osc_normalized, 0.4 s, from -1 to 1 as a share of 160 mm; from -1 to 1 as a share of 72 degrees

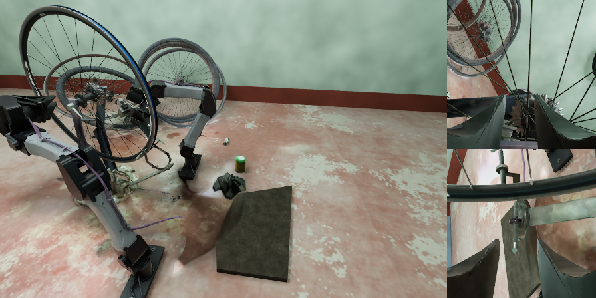R 101 -105 329, -13 94 -32, 53 -21 -82, 36. L 412 -8 489, 23 -96 18, -30 10 95, 28. Camera -335 727 817, 12 -83 -54, -99 -15 0

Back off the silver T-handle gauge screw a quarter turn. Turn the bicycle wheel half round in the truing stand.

[0.000, 0.001, 0.001, 0.001, 0.004, 0.000, 0.17, 0.008, -0.002, 0.000, 0.000, 0.000, 0.000, 0.36]
